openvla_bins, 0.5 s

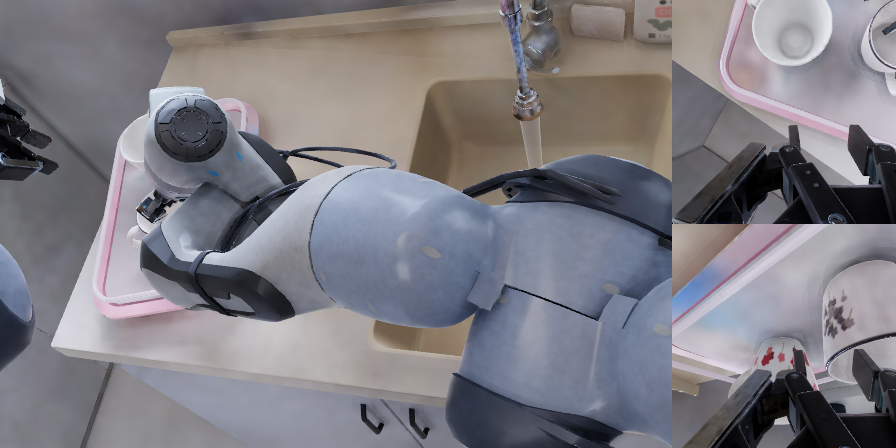R -221 -50 1027, -24 12 96, -61 76 -25, 42. L -394 -95 992, 48 26 84, 37 80 -46, 43. Camera 856, -31 -49 -81

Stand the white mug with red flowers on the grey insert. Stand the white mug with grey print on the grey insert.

144 121 89 128 128 128 123 128 128 128 128 128 128 123
